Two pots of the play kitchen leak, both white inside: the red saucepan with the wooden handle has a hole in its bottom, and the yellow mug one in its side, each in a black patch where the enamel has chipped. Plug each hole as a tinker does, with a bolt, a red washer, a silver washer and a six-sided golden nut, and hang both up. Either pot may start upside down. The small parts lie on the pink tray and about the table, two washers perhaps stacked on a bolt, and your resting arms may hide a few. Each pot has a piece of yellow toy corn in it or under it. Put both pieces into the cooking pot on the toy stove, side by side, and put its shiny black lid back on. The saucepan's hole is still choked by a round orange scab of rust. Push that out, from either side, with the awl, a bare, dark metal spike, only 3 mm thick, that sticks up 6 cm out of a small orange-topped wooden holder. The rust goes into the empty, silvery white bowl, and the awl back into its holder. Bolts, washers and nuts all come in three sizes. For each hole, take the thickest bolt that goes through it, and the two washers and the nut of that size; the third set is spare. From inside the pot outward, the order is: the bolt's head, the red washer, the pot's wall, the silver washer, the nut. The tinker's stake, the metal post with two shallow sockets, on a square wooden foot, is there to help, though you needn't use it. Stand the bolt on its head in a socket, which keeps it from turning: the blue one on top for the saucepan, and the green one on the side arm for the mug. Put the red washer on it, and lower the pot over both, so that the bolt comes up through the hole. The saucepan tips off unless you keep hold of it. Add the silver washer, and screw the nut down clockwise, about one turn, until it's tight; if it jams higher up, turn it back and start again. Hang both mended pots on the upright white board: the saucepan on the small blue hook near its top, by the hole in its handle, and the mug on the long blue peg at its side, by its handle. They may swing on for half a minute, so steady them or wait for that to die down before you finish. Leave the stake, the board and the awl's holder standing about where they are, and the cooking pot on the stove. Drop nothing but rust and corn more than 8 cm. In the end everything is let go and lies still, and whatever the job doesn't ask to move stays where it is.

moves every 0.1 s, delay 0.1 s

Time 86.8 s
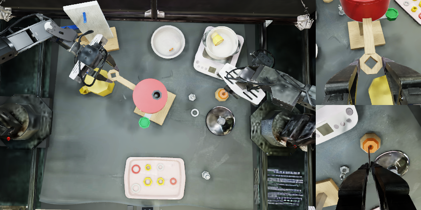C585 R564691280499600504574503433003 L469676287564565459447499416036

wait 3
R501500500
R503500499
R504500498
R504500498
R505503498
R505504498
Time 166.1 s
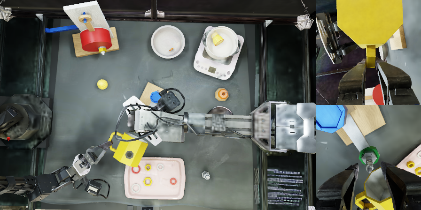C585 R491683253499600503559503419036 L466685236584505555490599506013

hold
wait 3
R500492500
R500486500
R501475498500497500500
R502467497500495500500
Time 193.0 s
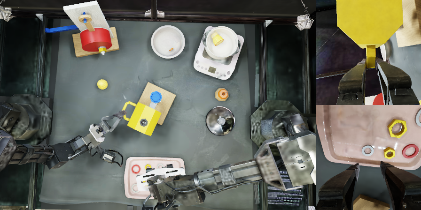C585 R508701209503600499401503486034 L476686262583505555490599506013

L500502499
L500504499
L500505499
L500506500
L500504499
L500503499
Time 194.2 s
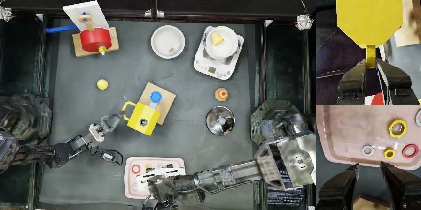C585 R508701209503600499401503486034 L476688262583506555489599506013

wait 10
L501500500
hold
L501501499
L501502498
L501503499
L501502500
hold
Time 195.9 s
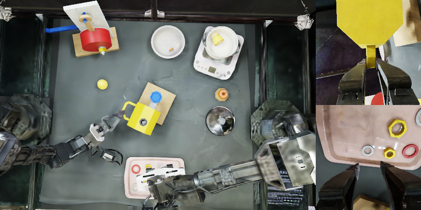C585 R508701209503600499401503486034 L476689262583506555489599507013

hold
L502499499
hold
L501500499
L501501499
L501501498
L501501498
L500502499
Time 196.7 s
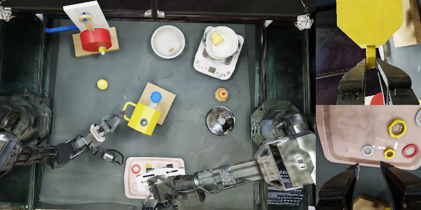C585 R508701209503600499401503486034 L476689262583506555489599506013

L500503500
L500503500
L500504499
L500504500
L500505500
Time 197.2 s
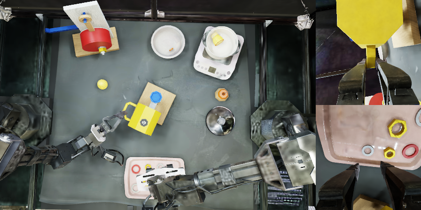C585 R508701209503600499401503486034 L476690261583506556489599506013

L500505500
L500506500
L500506500
L500506500
L500506501
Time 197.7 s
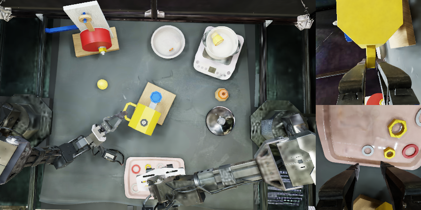C585 R508701209503600499401503486034 L476693261583506555489599506013

L500505500
L500505500
L500506500
L500506500
L500506500
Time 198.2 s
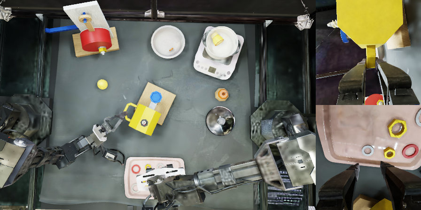C585 R508701209503600499401503486034 L477695261583505555490599506013

L499507501
L500500500500500500490
L500500500
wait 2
R500503500500504500505 L499501501500500501522
R501508499500509500505 L499500500500500500522
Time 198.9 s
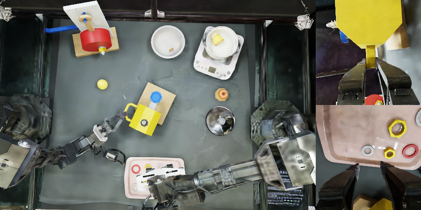C585 R508701209503600499401503487035 L477696261583504555491599505017

R502515498501512500500 L500500500500500500516
R504523499501513500500
R505525499501509499500
R505525498501504499500
R504520498
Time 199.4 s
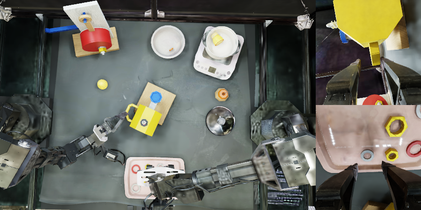C585 R508708209501600499400501504038 L477696261583504555491599505034

R504517498
R503512498
R504510498
R504508498
R504506499
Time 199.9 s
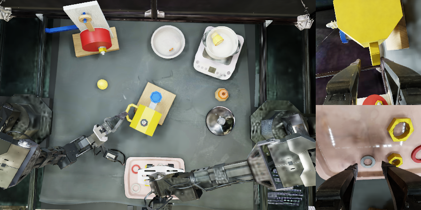C585 R508711209501600499400501504038 L477696261583504555491599505034

R504505498
R504505498
R504505498
R502503498
R502502499
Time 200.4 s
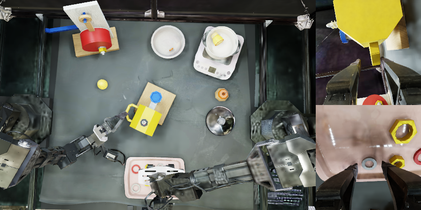C585 R508712208502600499400502503038 L477696261583504555491599505034

hold
hold
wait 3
R500501501500500500463
R501500500500500500463
R501501501500500499477
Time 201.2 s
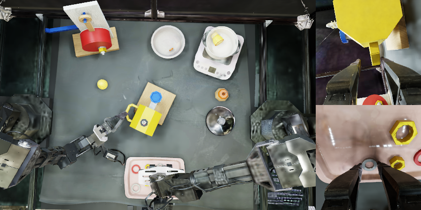C585 R508712208501600500400501503022 L477696261583504555491599505034

R501501500500500499479
R501501500500500500479
R501501500500500500479
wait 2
R500496500
R500492500
R498478501
R495465503
R485447509499497502490
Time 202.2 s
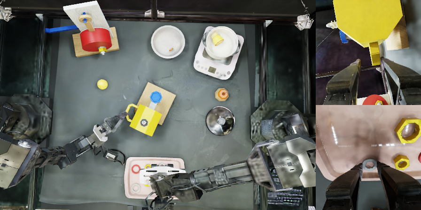C585 R510710209506600501400506504022 L477696261583504555491599505034

R476436518498496504490
R468434534498494504490
R463434548498494504490
R465436558499493504490
R469437562499493504490
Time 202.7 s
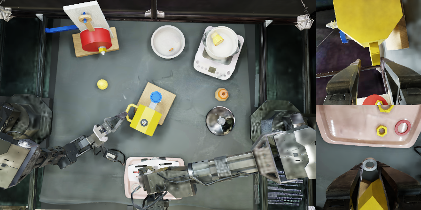C585 R501688223506600500401506492022 L477696261583504555491599505034

R476439562499492504490
R482442562499492503490
R488456554500493503490
R493469546500495502490
R496486530500497502490
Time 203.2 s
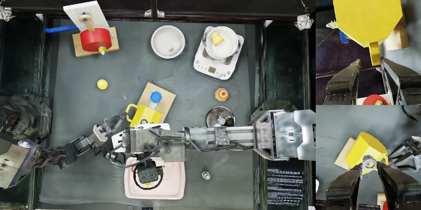C585 R495669247505600500402504479022 L477696261583504555491599505034

R497496518
R496502509
R498503506
R499501505
R499498505
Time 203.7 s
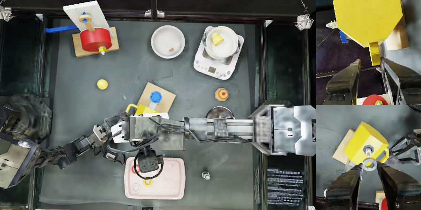C585 R494670250504600500403504478022 L477696261583504555491599505034

R499496505
R499495505
R498494505
R499493504
R499494504
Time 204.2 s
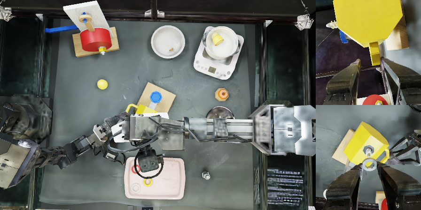C585 R494671250504600500403504478022 L477696261583504555491599505034

R499494502
R499495501
R499495500
R499497500
hold
